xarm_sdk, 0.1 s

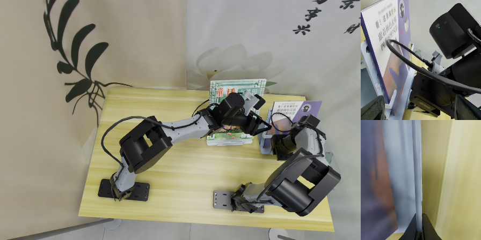R 207 -376 37, 1 1 -100, -99 -11 -1, 3. L 274 -277 184, 7 -96 -28, -74 -24 63, 64. Camera -34 13 863, 39 2 -92, 9 -100 2
right.set_servo_cartesian([207.4, -376.3, 36.8, -179.5, 0.3, -83.8])
right.set_gripper_position(26)
left.set_servo_cartesian([274.5, -276.6, 184.4, 114.0, -46.5, -13.5])
left.set_gripper_position(554)

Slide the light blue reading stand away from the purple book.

right.set_servo_cartesian([204.0, -376.6, 38.3, -179.9, 0.4, -83.5])
right.set_gripper_position(0)
left.set_gripper_position(551)
